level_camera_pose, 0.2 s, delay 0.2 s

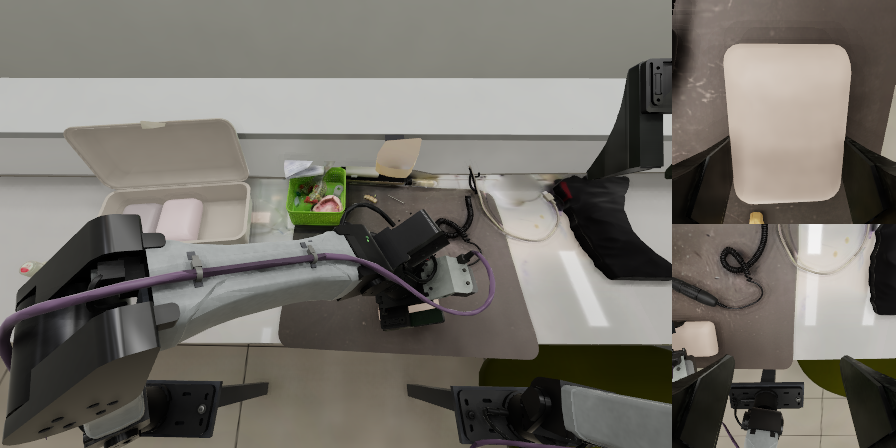R 357 248 215, 2 88 48, 100 -1 -2, 87. L 123 528 126, 56 83 -6, 0 -7 -100, 79. Camera 558, -1 87 49, 100 1 0
R589562304502588548600499498087 L531632281556583494500493400079

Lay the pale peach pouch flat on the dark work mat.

L531633281555583494500493400087
